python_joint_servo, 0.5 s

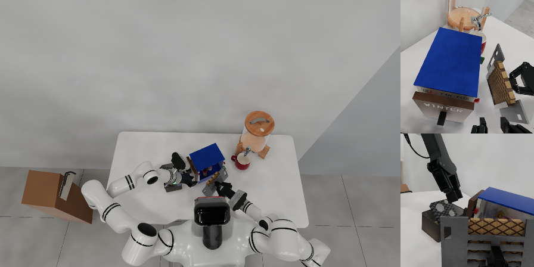R joints -14 96 -139 -103 52 2 -44, 309 -63 137, 67 59 -45, 71 -69 16, 14. L joints -44 -67 135 109 -81 -47 -4, 319 70 200, 18 -53 -83, -83 -54 16, 28. Camera -93 44 1396, 50 -1 -87, -3 -100 0
right.servo_j([-0.243, 1.668, -2.421, -1.799, 0.910, 0.035, -0.769])
right.gripper.move(0.014)
left.servo_j([-0.760, -1.177, 2.348, 1.908, -1.413, -0.818, -0.074])
left.gripper.move(0.028)

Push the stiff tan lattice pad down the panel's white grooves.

right.servo_j([-0.314, 1.828, -2.504, -1.625, 0.896, -0.241, -0.765])
right.gripper.move(0.000)
left.servo_j([-0.582, -1.221, 2.282, 1.578, -1.706, -0.734, 0.715])
